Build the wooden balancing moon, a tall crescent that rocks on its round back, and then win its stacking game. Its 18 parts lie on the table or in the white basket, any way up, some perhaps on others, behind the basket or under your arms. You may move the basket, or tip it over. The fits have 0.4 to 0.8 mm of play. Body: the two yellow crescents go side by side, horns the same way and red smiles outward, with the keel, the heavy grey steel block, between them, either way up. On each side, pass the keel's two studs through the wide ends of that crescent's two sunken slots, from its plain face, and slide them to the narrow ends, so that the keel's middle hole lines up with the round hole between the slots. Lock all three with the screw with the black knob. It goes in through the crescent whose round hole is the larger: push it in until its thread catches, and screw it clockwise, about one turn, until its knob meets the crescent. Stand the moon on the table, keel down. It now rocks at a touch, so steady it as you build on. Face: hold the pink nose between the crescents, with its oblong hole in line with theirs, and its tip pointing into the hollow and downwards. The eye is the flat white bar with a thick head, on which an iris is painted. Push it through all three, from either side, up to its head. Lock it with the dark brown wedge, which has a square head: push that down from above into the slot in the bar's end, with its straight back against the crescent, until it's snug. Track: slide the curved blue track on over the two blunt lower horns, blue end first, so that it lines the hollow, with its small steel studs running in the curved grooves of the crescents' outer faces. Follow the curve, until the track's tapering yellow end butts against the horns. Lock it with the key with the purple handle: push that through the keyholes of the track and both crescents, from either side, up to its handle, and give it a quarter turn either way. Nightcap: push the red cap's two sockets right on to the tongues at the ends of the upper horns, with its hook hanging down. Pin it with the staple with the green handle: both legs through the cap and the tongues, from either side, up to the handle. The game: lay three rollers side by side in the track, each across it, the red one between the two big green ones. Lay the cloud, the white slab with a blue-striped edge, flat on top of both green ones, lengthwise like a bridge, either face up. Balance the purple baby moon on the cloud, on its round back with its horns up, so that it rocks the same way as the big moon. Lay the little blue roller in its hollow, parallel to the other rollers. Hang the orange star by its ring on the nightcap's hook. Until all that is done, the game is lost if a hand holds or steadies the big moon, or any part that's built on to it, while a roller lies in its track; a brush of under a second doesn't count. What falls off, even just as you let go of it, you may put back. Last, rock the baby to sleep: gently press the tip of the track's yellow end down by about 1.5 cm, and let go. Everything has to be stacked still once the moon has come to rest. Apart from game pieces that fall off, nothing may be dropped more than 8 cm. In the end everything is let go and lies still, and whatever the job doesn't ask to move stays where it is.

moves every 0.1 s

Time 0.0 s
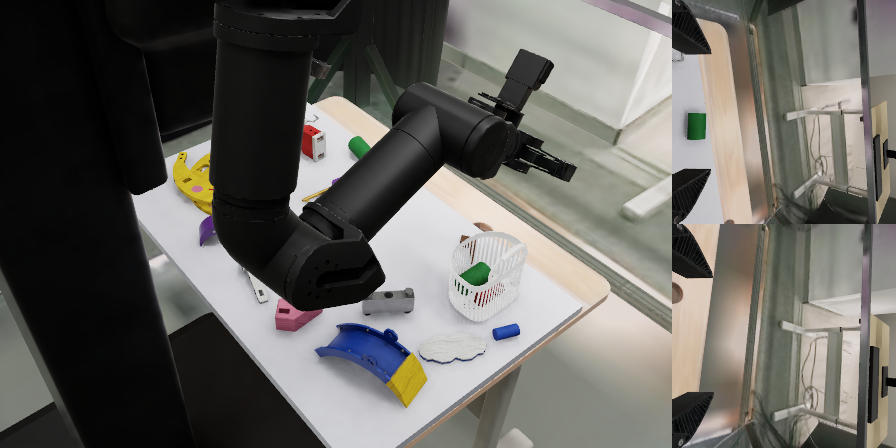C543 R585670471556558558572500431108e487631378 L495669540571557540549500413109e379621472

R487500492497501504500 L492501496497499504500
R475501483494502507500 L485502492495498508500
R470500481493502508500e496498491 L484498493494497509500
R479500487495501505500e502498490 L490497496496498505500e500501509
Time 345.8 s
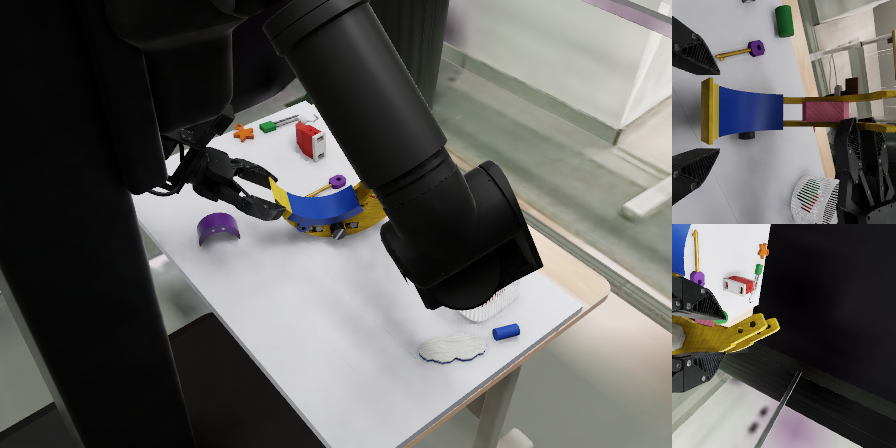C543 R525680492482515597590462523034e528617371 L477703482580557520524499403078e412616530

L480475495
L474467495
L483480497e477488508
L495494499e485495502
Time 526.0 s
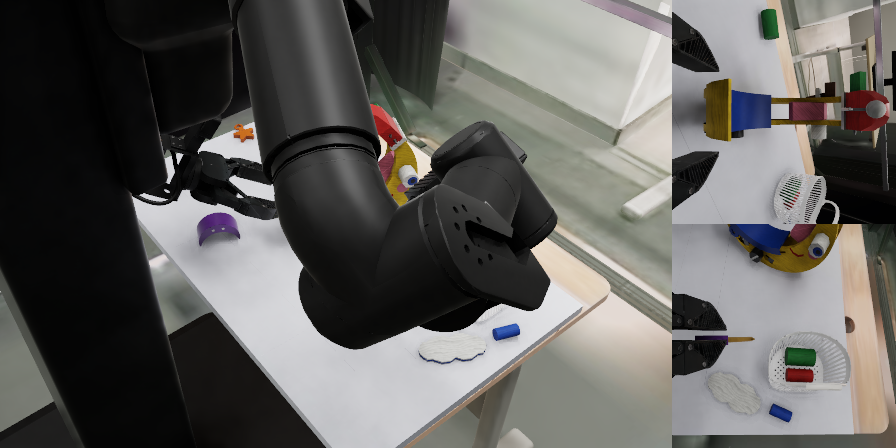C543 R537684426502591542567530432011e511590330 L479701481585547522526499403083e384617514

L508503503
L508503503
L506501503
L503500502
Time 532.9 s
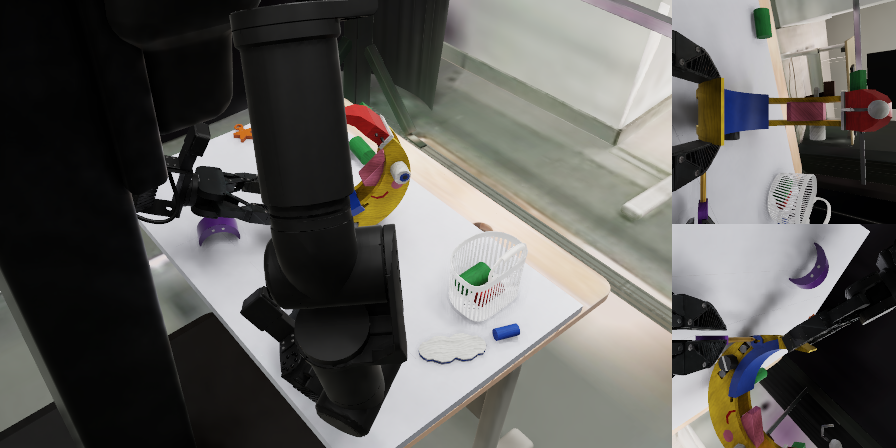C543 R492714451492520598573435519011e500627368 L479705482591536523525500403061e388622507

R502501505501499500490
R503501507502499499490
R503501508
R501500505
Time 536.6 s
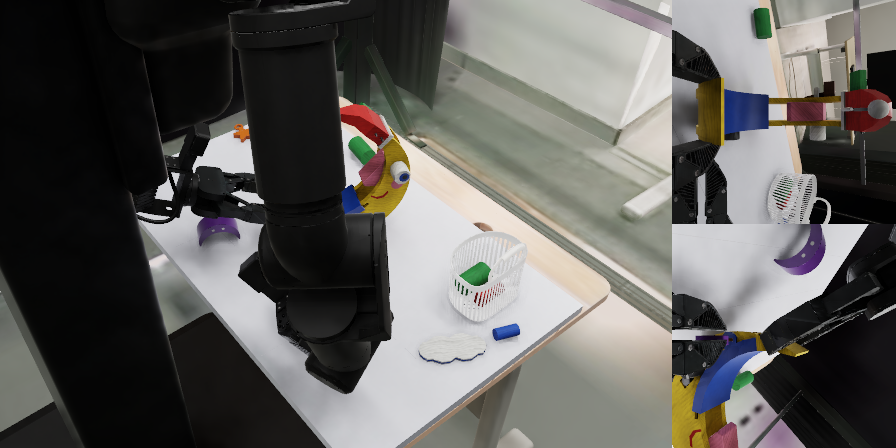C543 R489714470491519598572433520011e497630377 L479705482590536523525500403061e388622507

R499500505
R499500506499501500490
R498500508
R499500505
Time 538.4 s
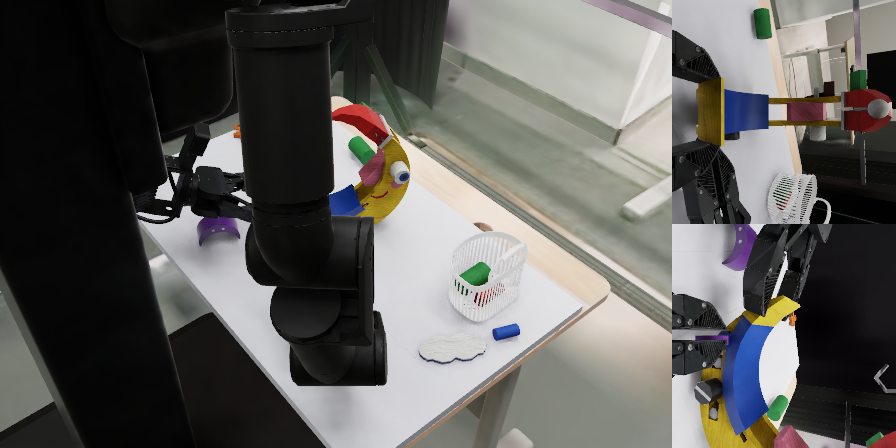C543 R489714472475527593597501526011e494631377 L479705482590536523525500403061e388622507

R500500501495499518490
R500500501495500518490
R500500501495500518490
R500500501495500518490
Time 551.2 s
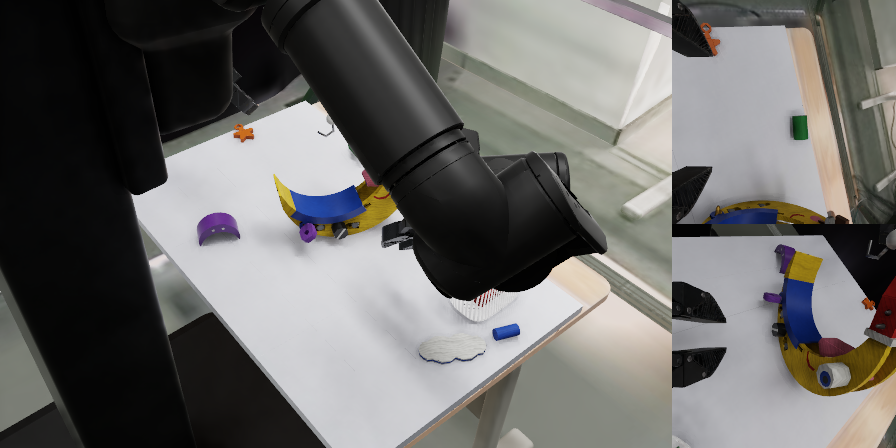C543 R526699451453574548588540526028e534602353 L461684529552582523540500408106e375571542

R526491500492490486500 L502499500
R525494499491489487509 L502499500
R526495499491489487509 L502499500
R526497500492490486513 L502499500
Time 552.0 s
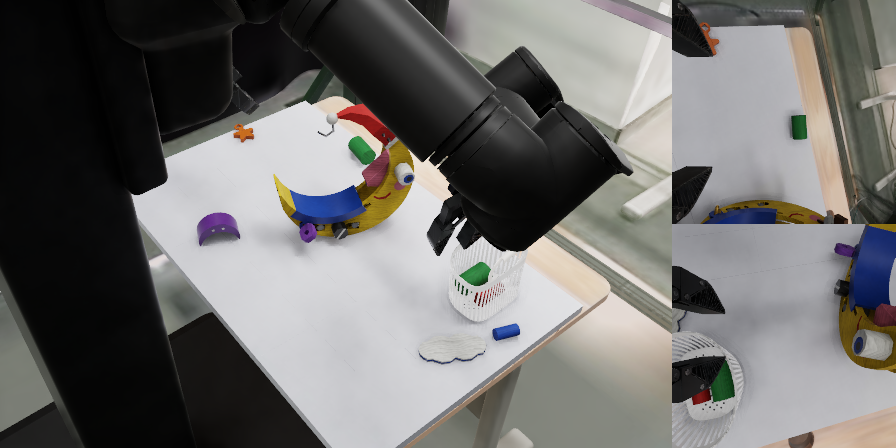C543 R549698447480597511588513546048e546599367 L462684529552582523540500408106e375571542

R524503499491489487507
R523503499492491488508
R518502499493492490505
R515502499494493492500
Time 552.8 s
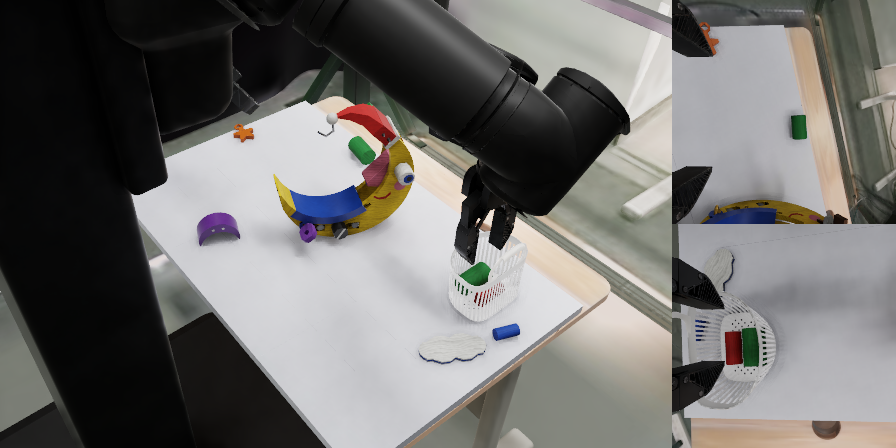C543 R562699446502600494581502559057e550598378 L462684529552582523540500408106e375571542

R507501500498497496500
R508501500497497496500
R507501500497497496500
R505500501498497497500
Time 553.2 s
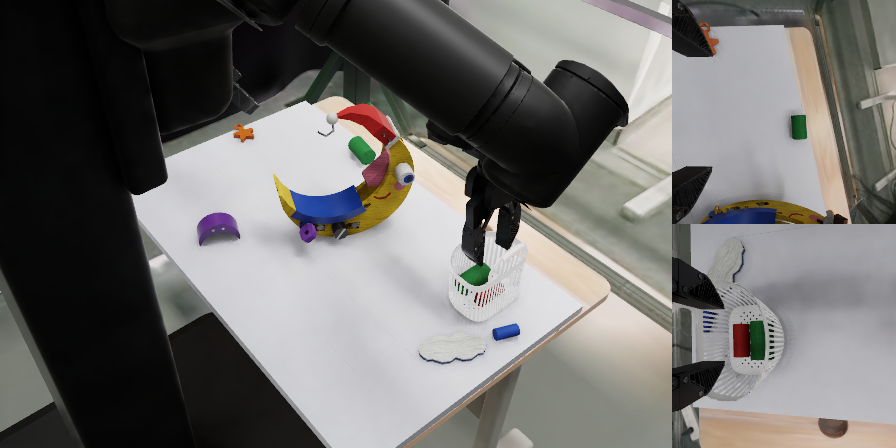C543 R565700445507599490579500562057e551598380 L462684529552582523540500408106e375571542

R502500500
hold
R500500502
R500500502
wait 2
R500508501
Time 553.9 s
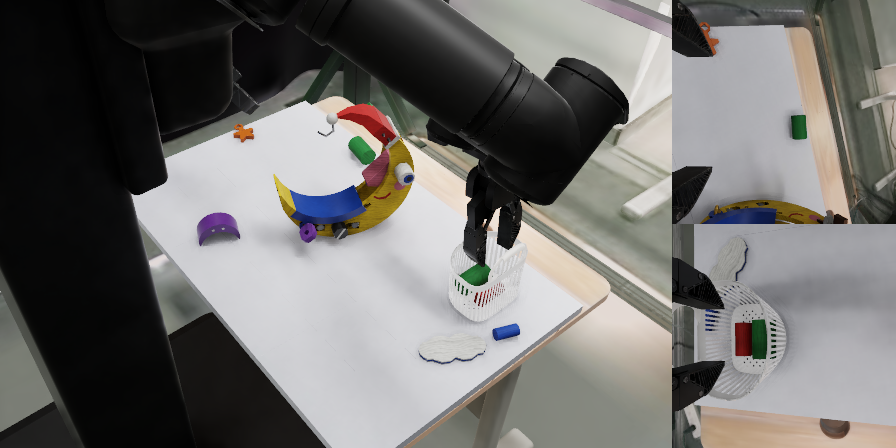C543 R565700445508599490578500563057e551598380 L462684529552582523540500408106e375571542

R500516500
R500522498
R500524498
R501525497
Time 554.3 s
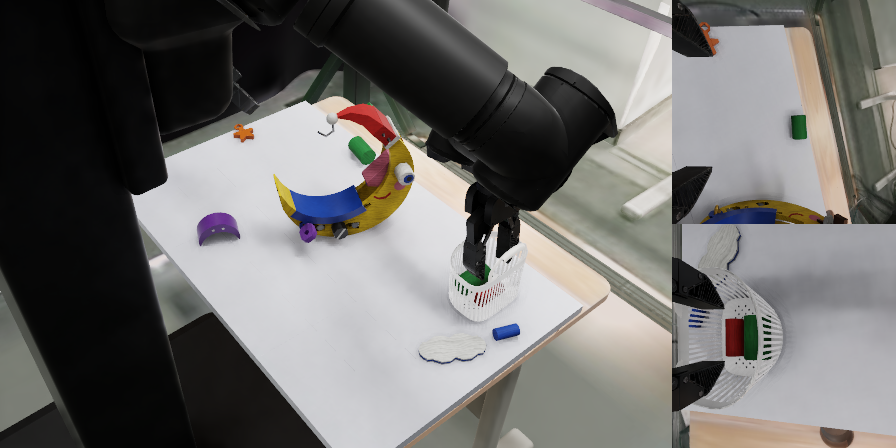C543 R566709445509599490578500563057e549601382 L462684529552582523540500408106e375571542

R500524496
R500514497
R499513498
R501514500
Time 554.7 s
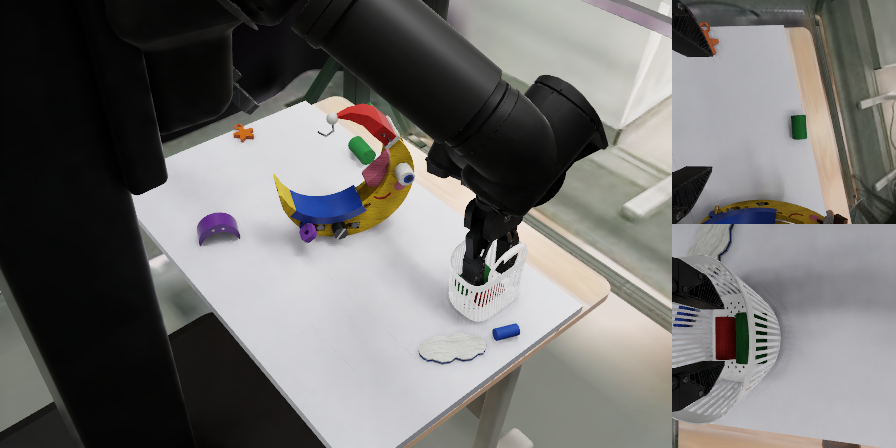C543 R567715444509599490578500563057e547604384 L462684529552582523540500408106e375571542

R499514498
R500511499
R500509499
R500508499
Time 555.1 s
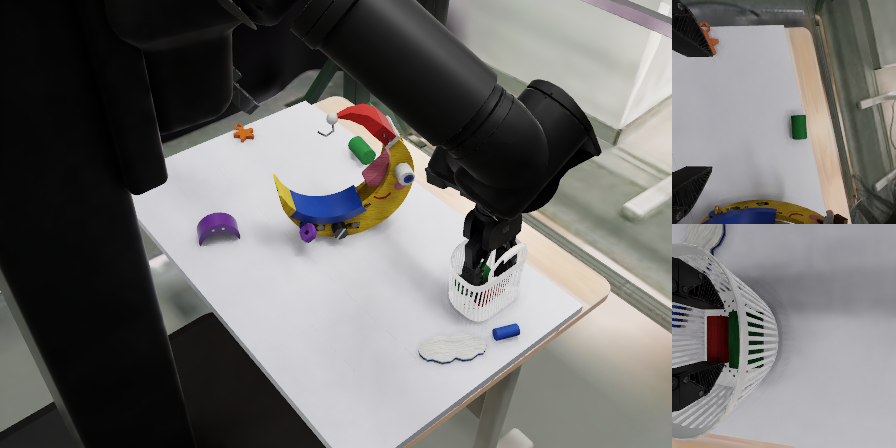C543 R567720443508599490578500563057e546606385 L462684529552582523540500408106e375571542

R500508500
R499508500
R500507499
R500505499
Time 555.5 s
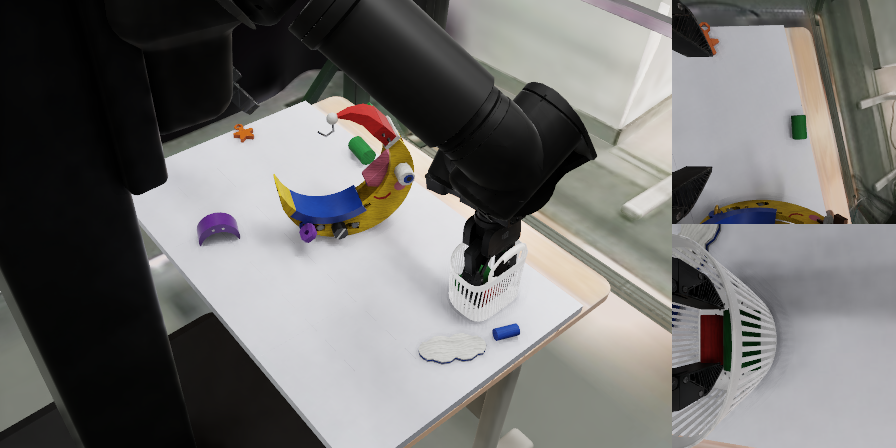C543 R567723443508599490578500563057e545607386 L462684529552582523540500408106e375571542

R500503500
R499501501
hold
hold
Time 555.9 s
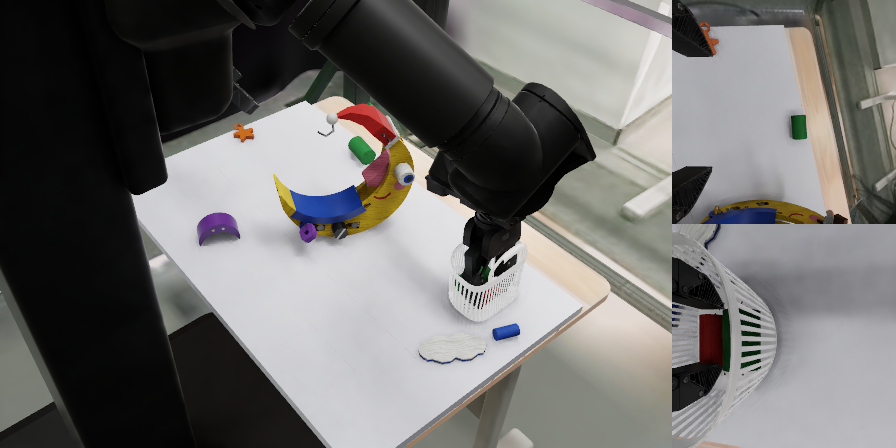C543 R567723443508599490578500563057e545607386 L462684529552582523540500408106e375571542

R499500501500500500460
R499500501500500500460
R499500500500500500460
R500500500500500500460
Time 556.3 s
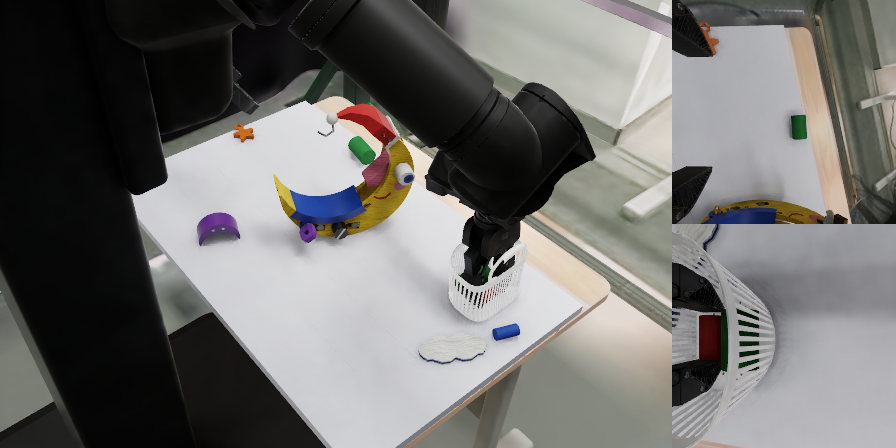C543 R567723443508599490578500563050e545607386 L462684529552582523540500408106e375571542

R500500500500500500460
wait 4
R499489500
R498478501
R501472503
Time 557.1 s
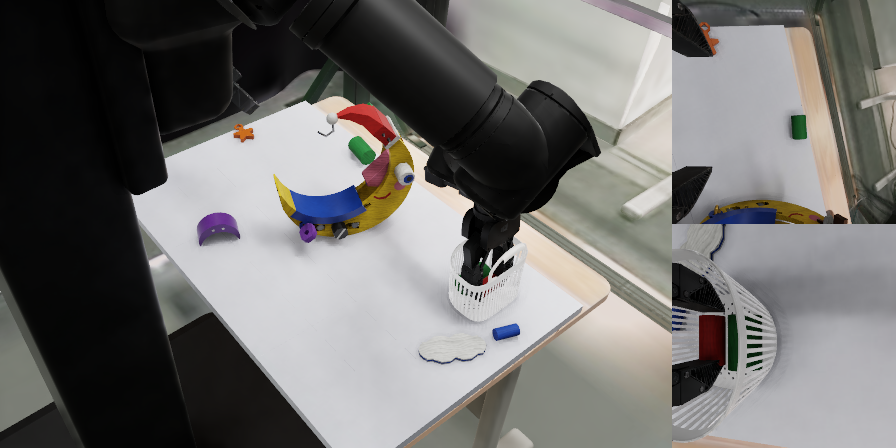C543 R566718444508599489578501563050e546605384 L462684529552582523540500408106e375571542

R501471503
R501466502
R501462501
R497464501501499499490
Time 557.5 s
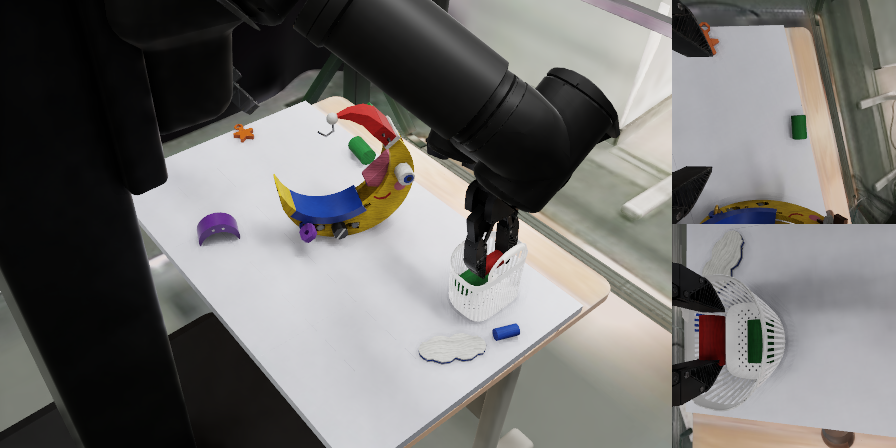C543 R565704444508599490578500563050e550600381 L462684529552582523540500408106e375571542

R492467502501497499490
R478480502500493500490
R469490503500491500490
R470497501500492501490
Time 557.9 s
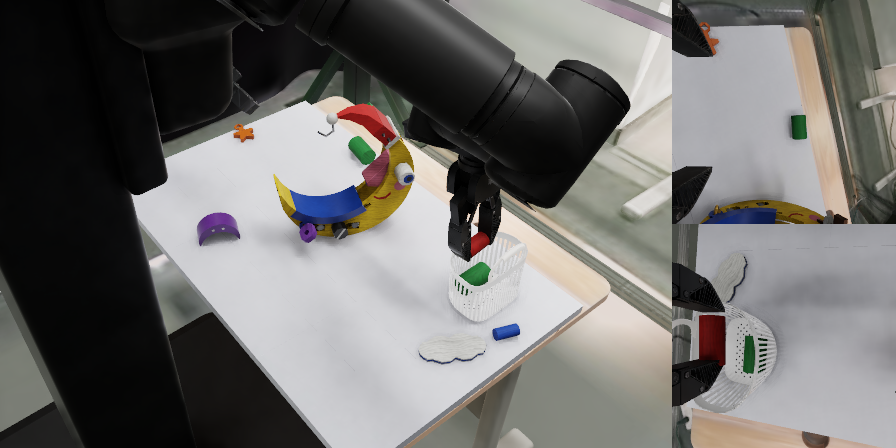C543 R556697445509599491572500570050e551597379 L462684529552582523540500408106e375571542

R470499502500492500490
R467500502500491500490
R461501503500490501490
R463502502500490500490
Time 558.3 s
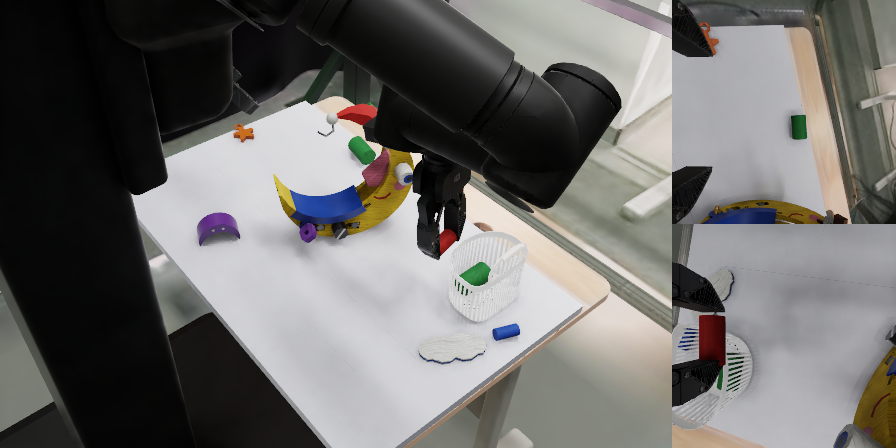C543 R544696446511599492562499578050e550599381 L462684529552582523540500408106e375571542

R462504503500489500490
R463505502499490501490
R464507502499491501490
R465509503500490500490
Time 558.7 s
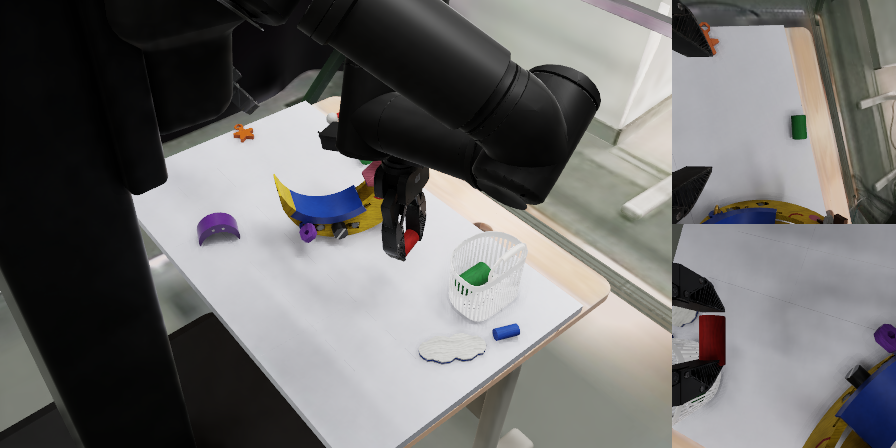C543 R529699447512599494551499586050e549603386 L462684529552582523540500408106e375571542

R465511502500490500490
R466513501499491500490e487516510
R466516501499491500490e485518509
R464519499499491501490
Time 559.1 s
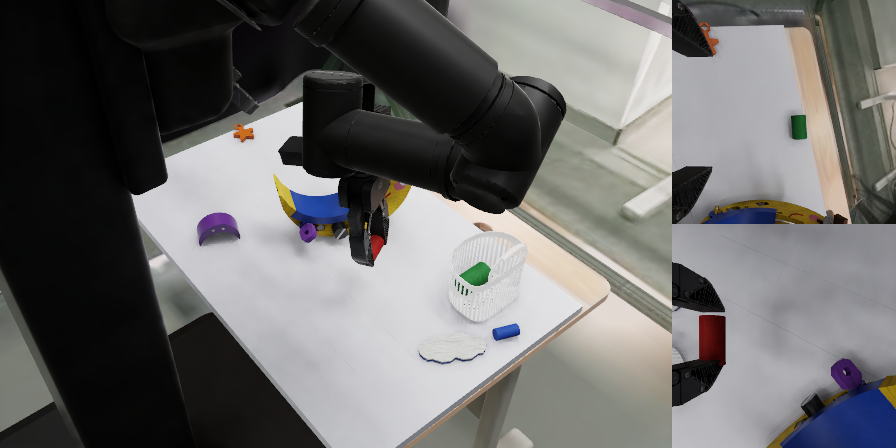C543 R516704449513599495539499592050e544609391 L462684529552582523540500408106e375571542

R466518499500491501490
R467518501500491501490
R469517500499492501490
R480511500500495500490
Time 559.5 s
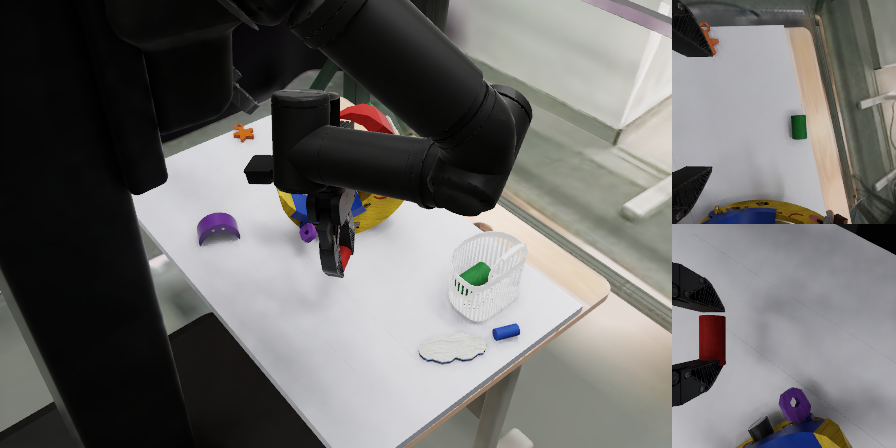C543 R504711449512599496529500596050e539614396 L462684529552582523540500408106e375571542

R484509500500496500490e488510500
R484509500500496500490e487510500
R483509500499496500490
R487506501500497500490
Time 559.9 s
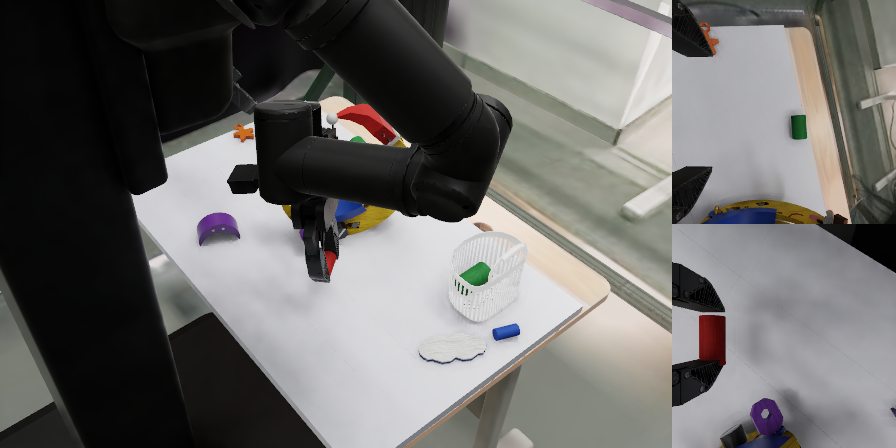C543 R499714450513599497524500597050e535617397 L462684529552582523540500408106e375571542

R490505500500497500490
R492505499
R492504500500498500490e492506496
R492504500e492506495
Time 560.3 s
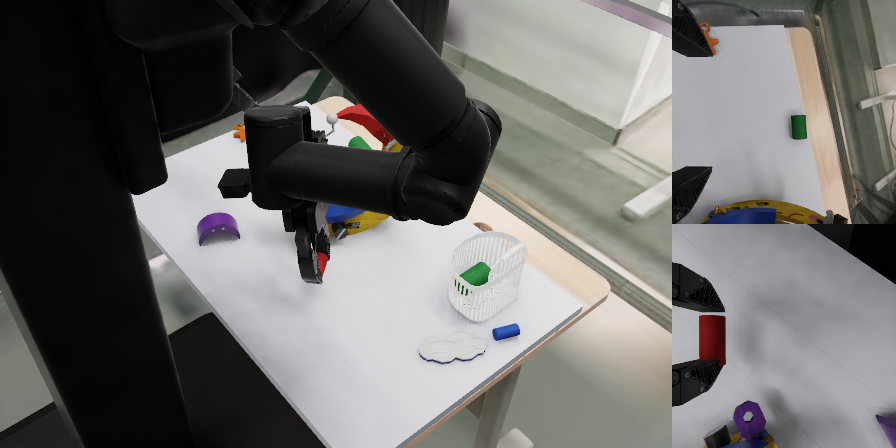C543 R495715450513599498520500598050e532619397 L462684529552582523540500408106e375571542

R493505498499499501490
R494503501500498500490
R497501502
R498501500
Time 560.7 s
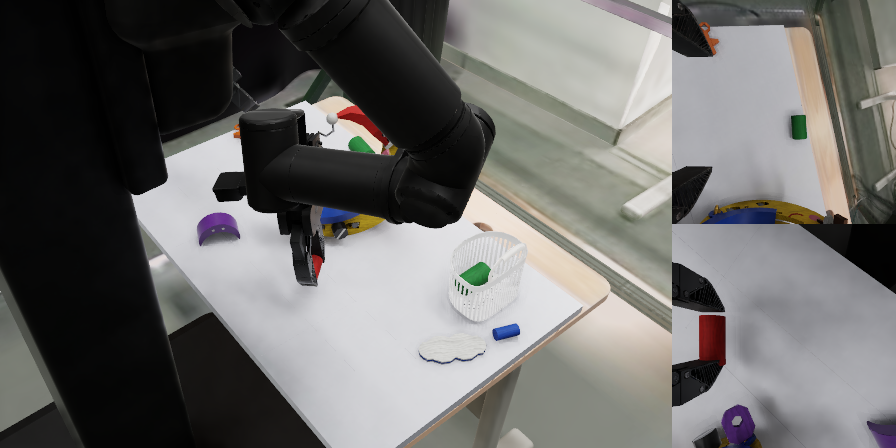C543 R493716450513599498519500598051e531620397 L462684529552582523540500408106e375571542

hold
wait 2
R499506500
R499511499
R499511499
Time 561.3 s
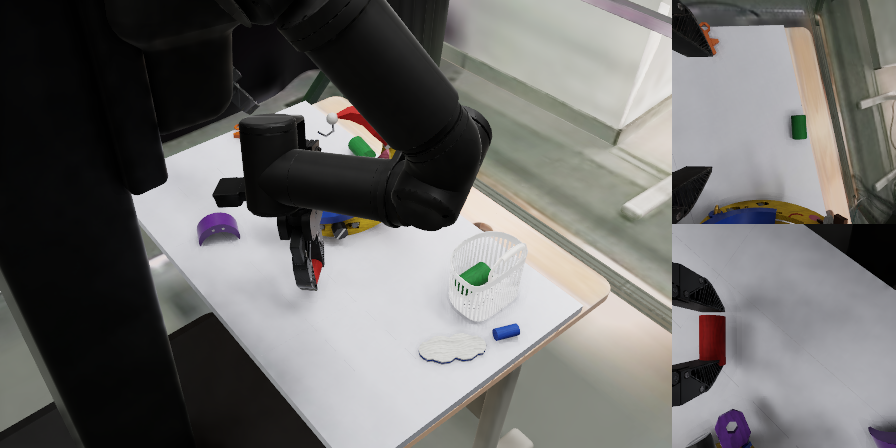C543 R493719450513599498518500598051e530621397 L462684529552582523540500408106e375571542

R500508500
R500507501
R500505501
R500505501
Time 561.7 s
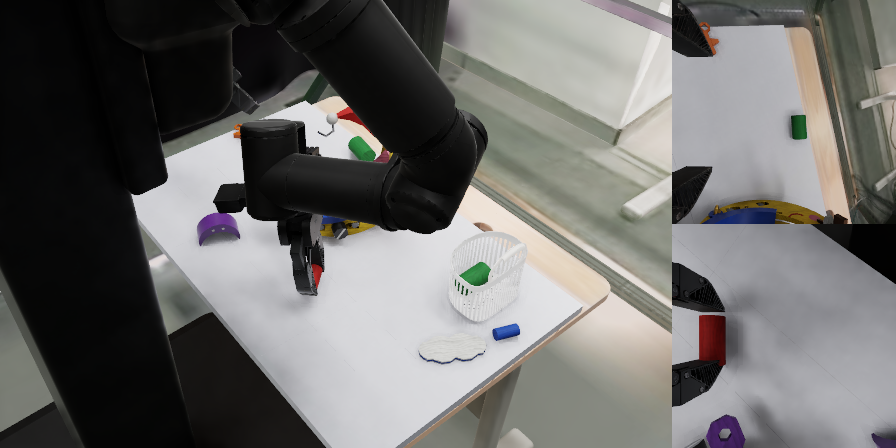C543 R493722450513599498518500598051e529622396 L462684529552582523540500408106e375571542

R500506501
R500506500
R499503500
hold
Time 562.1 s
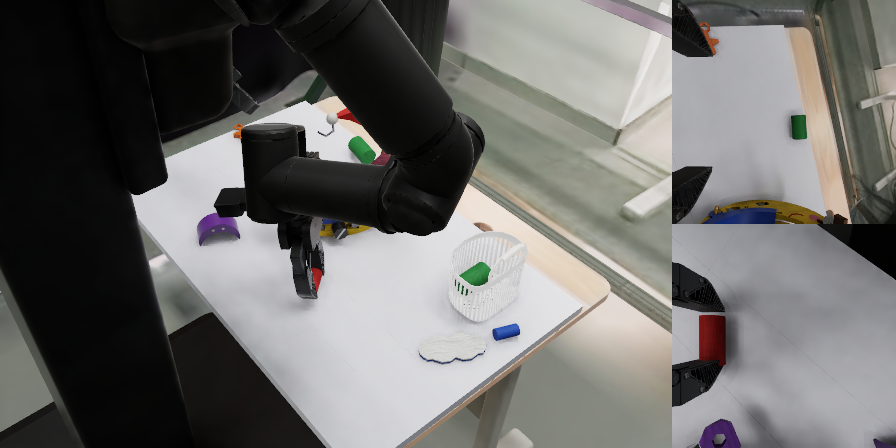C543 R493724450513599498518500598051e528622396 L462684529552582523540500408106e375571542

hold
hold
R501500501500501501519
R500500501500501501519
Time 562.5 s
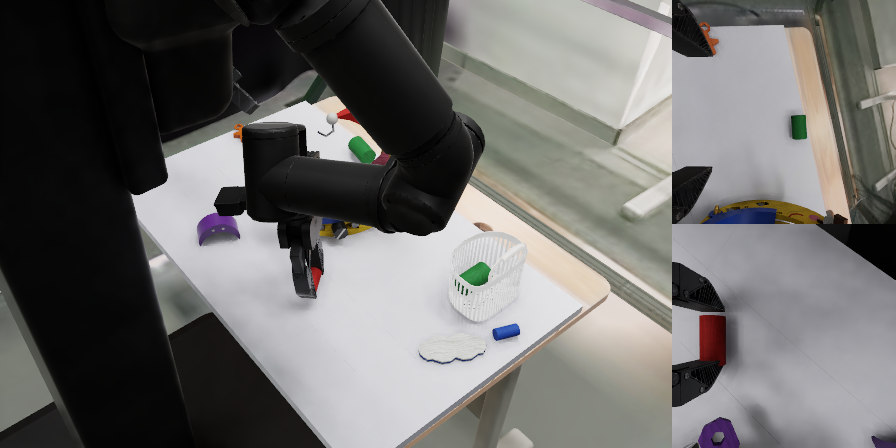C543 R493724450513599498519500598056e528622396 L462684529552582523540500408106e375571542

R501500500500500500517
R501500499500500500507
hold
hold
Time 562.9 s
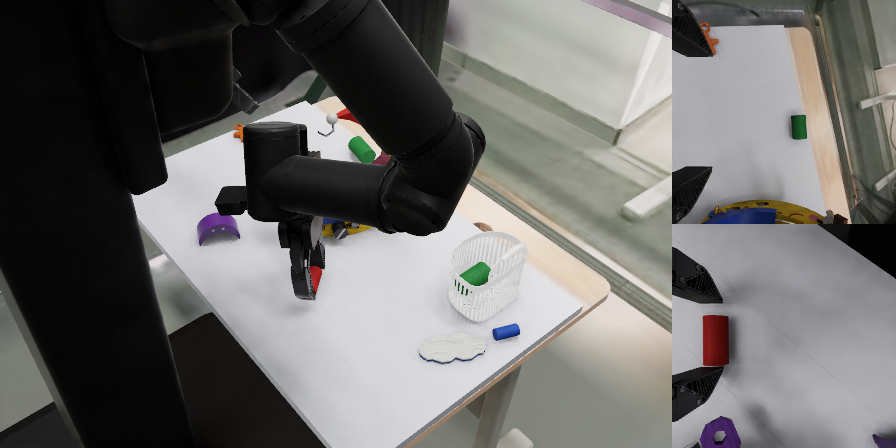C543 R493724450513599498519500598068e528622396 L462684529552582523540500408106e375571542

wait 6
R499491500
R498482500
R497469501
R497460501
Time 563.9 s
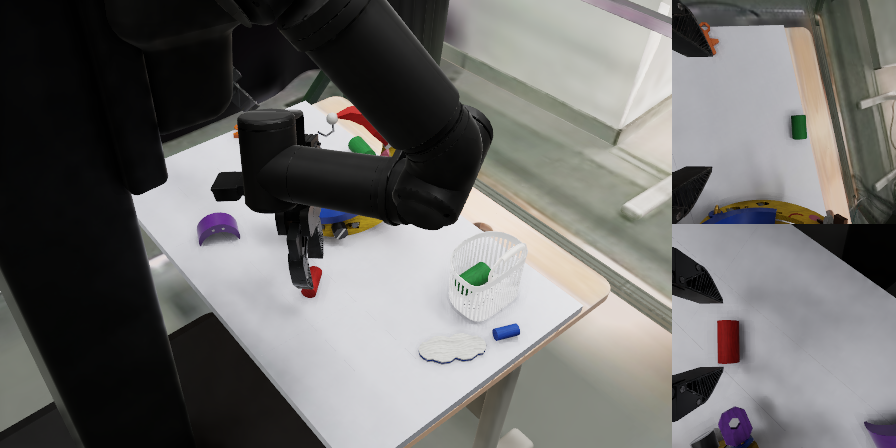C543 R492714450512599497520500598068e531620397 L462684529552582523540500408106e375571542

R498474502
R500492501
hold
hold
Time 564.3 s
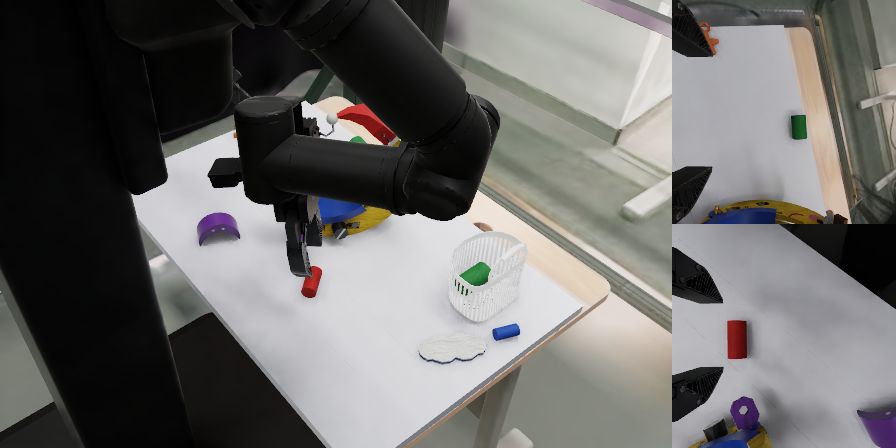C543 R492710450512599498519500598068e533619399 L462684529552582523540500408106e375571542

hold
R507497496503507501500
R514494493506514502500
R516493490506518503507
R514492490506518504507
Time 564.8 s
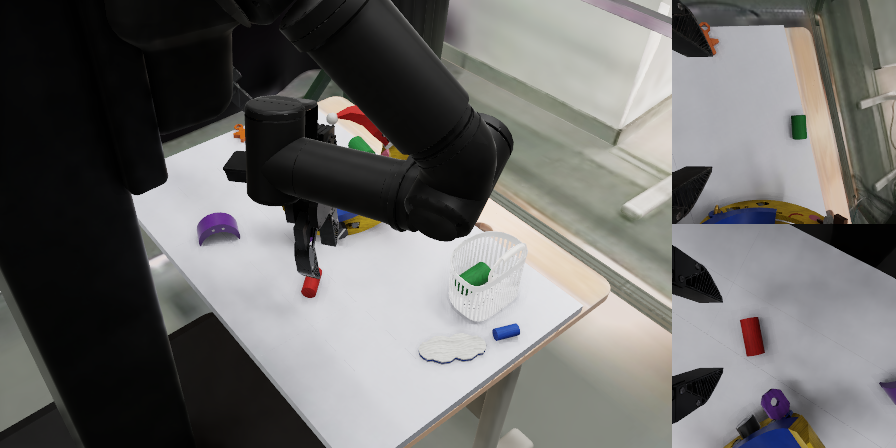C543 R498707448510599504537492592071e533618388 L462684529552582523540500408106e375571542

R512493491506516503509e488502457 L505502486500503500495
R511494491505514502506e485502460 L510504472500506500495
R508497490504512503500 L513505464499507499500
R509496493505512503505 L511506464499507499492
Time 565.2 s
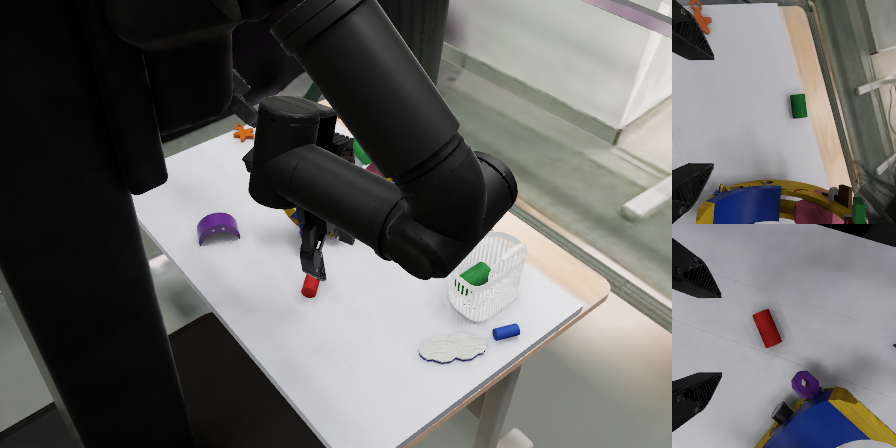C543 R503705446508599511554486583079e529618374 L466686519555581519532500405101e376577541

R510495493505512503500 L511506464499507500493
R510494493504512503500 L510505465499507500495
R510494493504512502505e482498472 L512504466500507499491
R510495493505512502500e479498471 L512505465500508499493
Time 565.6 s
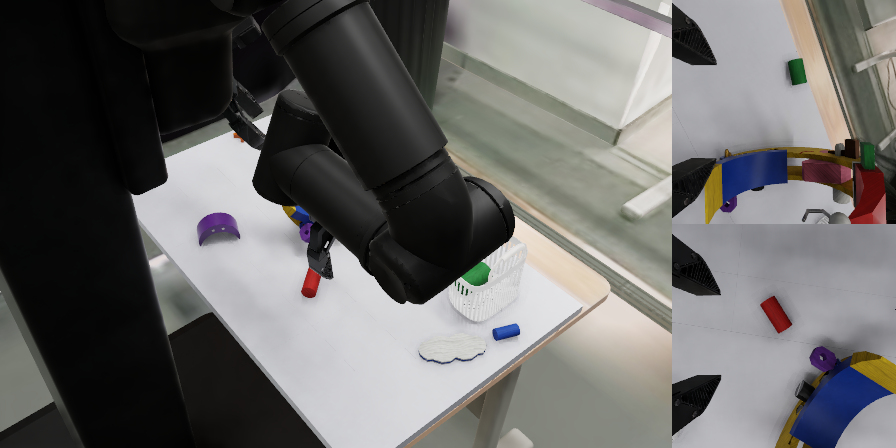C543 R507702444508598517568482571084e524617364 L471688505557581513522500402092e379586539

R508497490504512503500 L511505465499508500494
R510495492504512503500 L511505467500507500491
R511494494505513502500 L513504466500507499492
R511495493505512502500 L512504466499507499494e506525487
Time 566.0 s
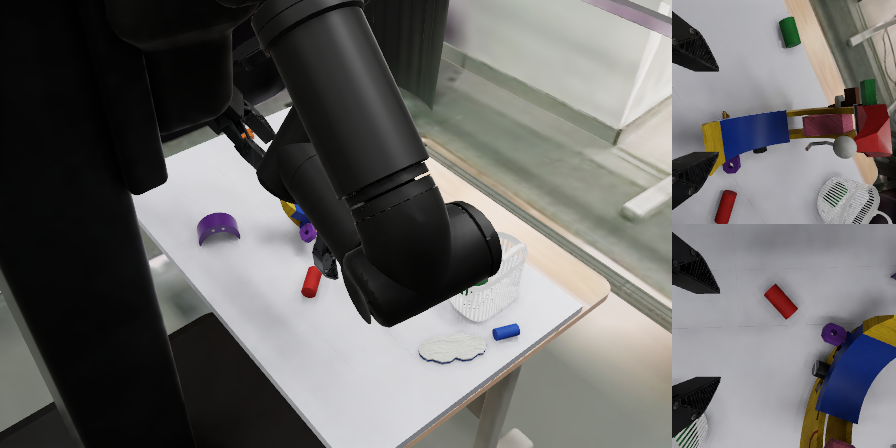C543 R511700442508597522578480559086e519615356 L475689492558581507513500401084e383595537

R510495492504512503507 L511505468500507499491e506524486
R512495492504512502507e476495479 L511506466500507500493
R511495493505512502505e474495480 L510506466500507500495
R508496492505513503505 L512505468500507499492
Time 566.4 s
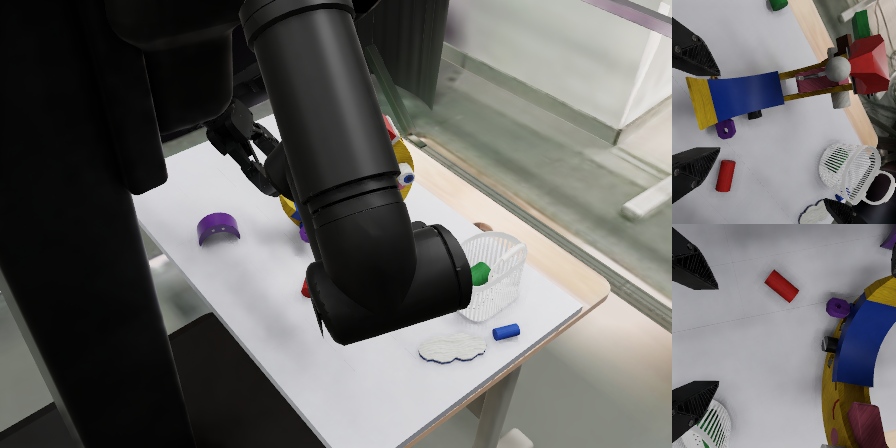C543 R516698439509596528588479542093e510612347 L481691477560580500501500400075e387606531

R510495492505513503500 L511506468500507500493
R511494493504512502500 L511506468500507500495
R511495493504512502505 L512506468500507499500
R511494494505513502500 L512508467500507499500e513521480
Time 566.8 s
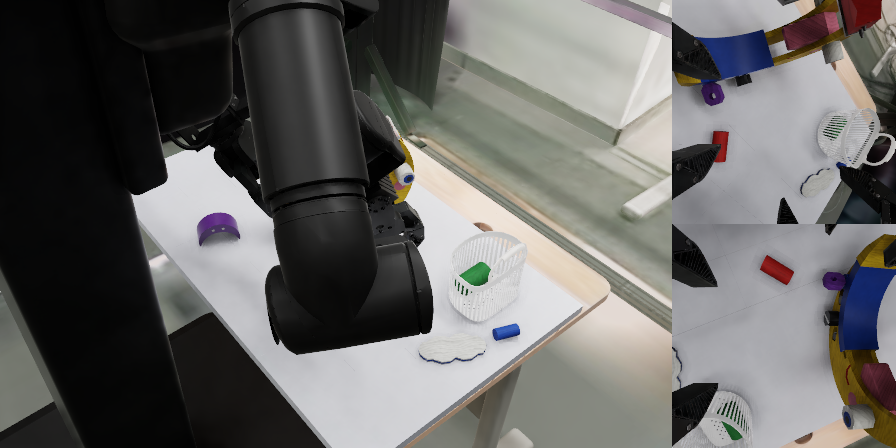C543 R521696437512594533595479525097e502610342 L486694464560580494491500400070e393614526

R511495493505512502500 L510507469500506500500e511519480
R512495492506513503505 L508514471500505500500
R514494491506516503500 L509520473500506500500
R511495491504512502500 L504517480500505501500
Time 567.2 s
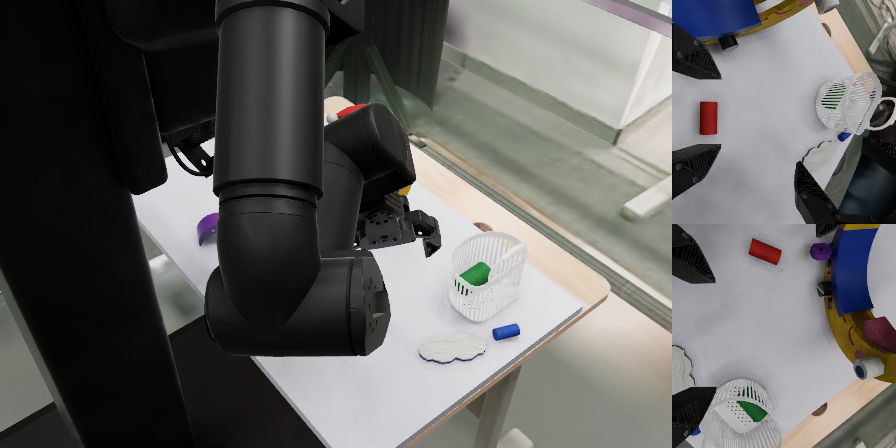C543 R526693435515591538598482505102e491608339 L490699452560579489482499402070e399621519

R509496493504510502505 L503522493
R511495493504512502500 L500532498
R511495493504512502500 L498535499
R513494493506514502500 L497521498
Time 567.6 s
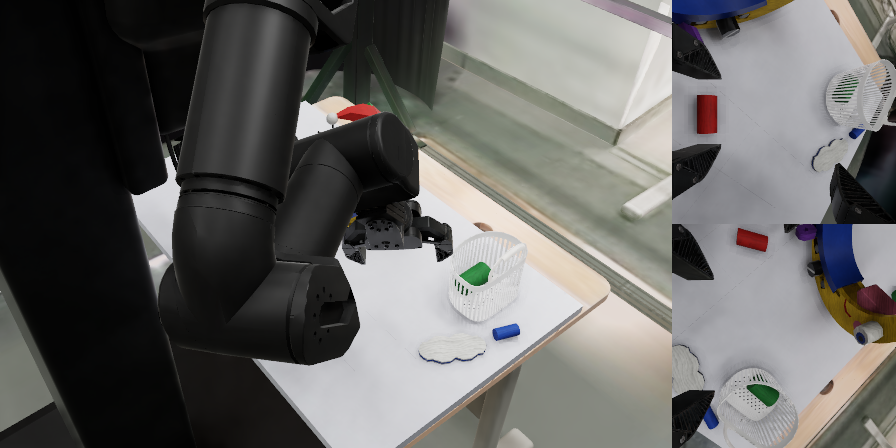C543 R529691433518590541598484491106e483607338 L491709451560579489481500402070e401623516

R517493491507517502500 L497507500
R518492489507519503500 L498501499
R518492489507518503500 L498501499
R517492490507517502500 L498501499
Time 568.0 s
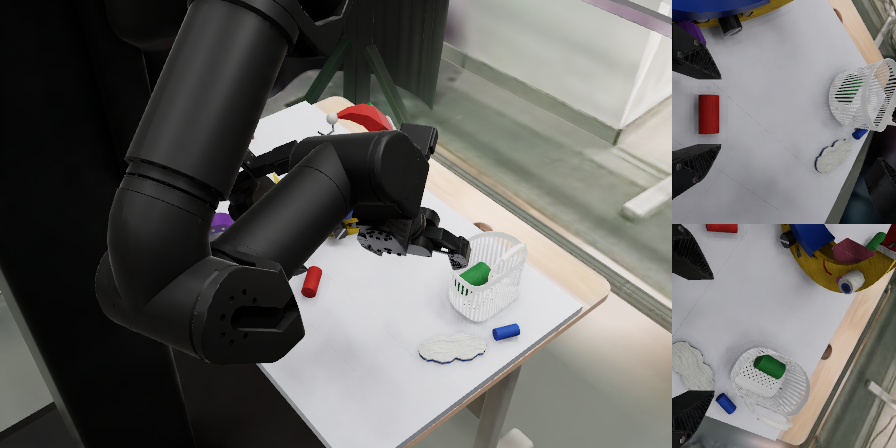C543 R537688430526585545593491464106e468608342 L491710451560579489481500402070e401624515

R515494491505514502500 L498501499
R511495492504512502500 L498501499
R507497496503507501500
R505498497502505501500e501498497
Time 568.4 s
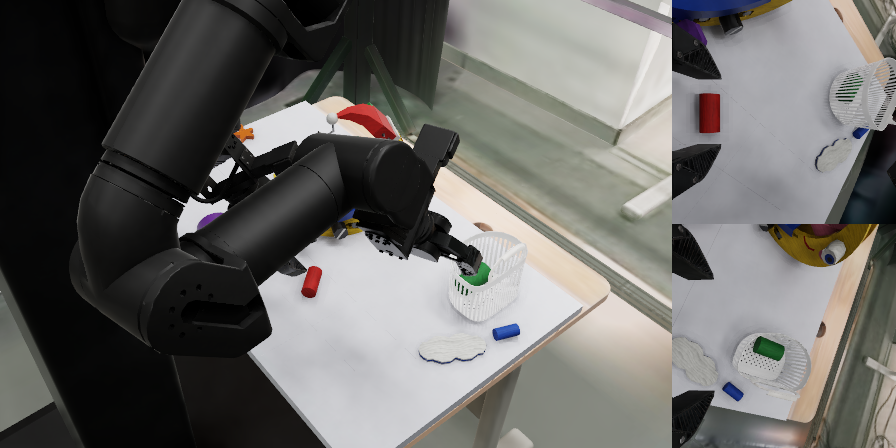C543 R540686428530583546587496451106e461608346 L490710451560580489481500402070e401624515

R506498496502506501500e503498496
R508497494502506501500
R506497495503507501500
R506497495503507501500
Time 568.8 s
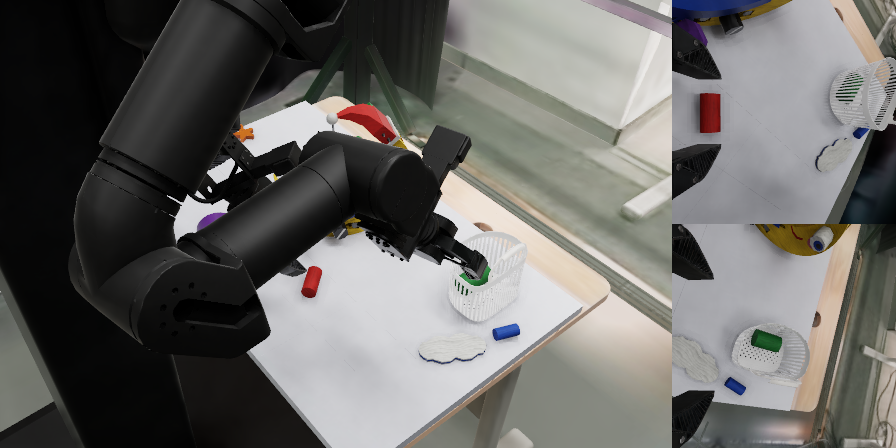C543 R543684427533582547582499443106e461608346 L490710450559580489481500402070e401624515

R505498496502505501500e502498497
R503499497e506498494
R502500497
hold
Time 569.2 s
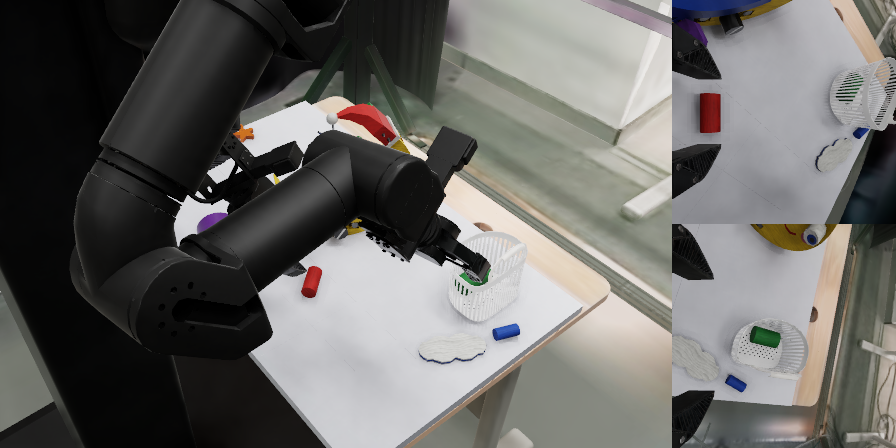C543 R544684426534582547581500441106e461608346 L490710450559580489481500402070e401624515

hold
hold
L503510499
L506518498
L506516497
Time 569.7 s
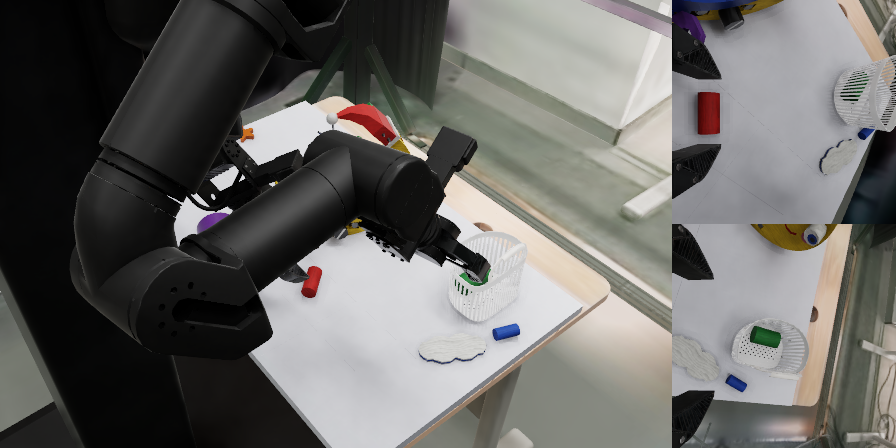C543 R544684426534582547581500441106e461608346 L491714450559580489481500402070e402625514

L505513497
L505511498
L505510498
L504506498
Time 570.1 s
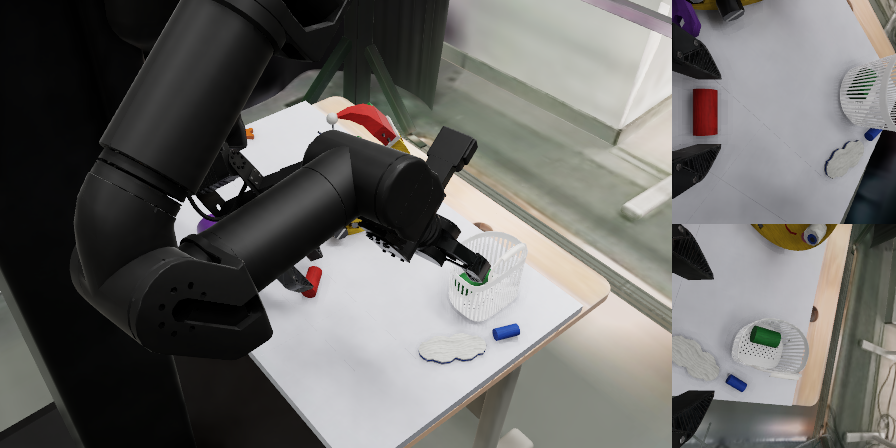C543 R544684426534582547581500441106e461608346 L493719450559580489481500402070e405626511

L504505498
L505505499
L505506499
L505505499
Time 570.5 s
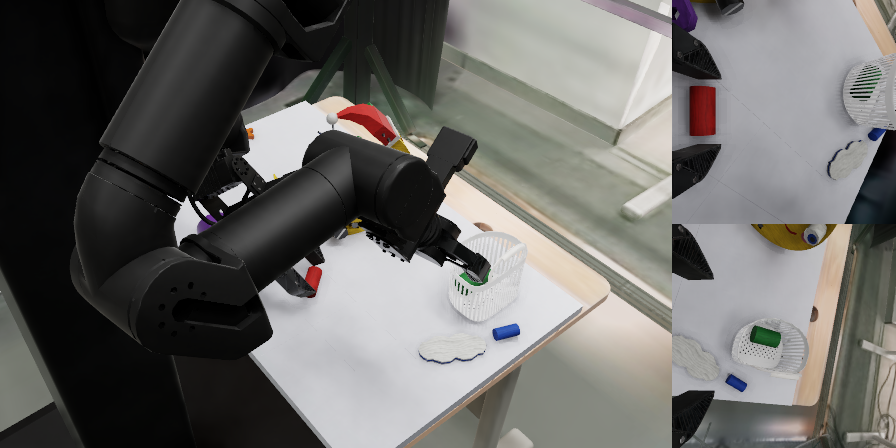C543 R544684426534582546581500441106e461608346 L494722449559580489481500402070e406627510

L505504500
L504501500
L503500500
L503499500
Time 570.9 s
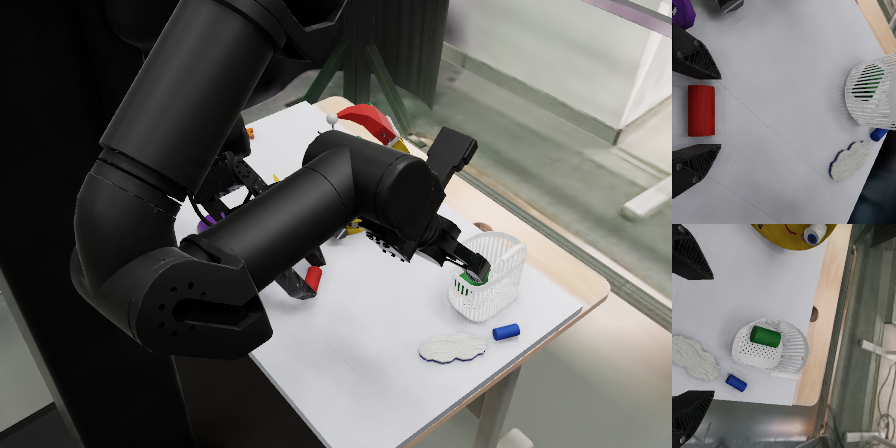C543 R544684426534582546581500441106e461608346 L494723449559580489481500402070e406627509

L503499500
L503498500
L503498500
L502499500
L502499500
L502499500
L502499500
L502499500
L502499500
hold
L501499500500499500460
L500500500500499500460
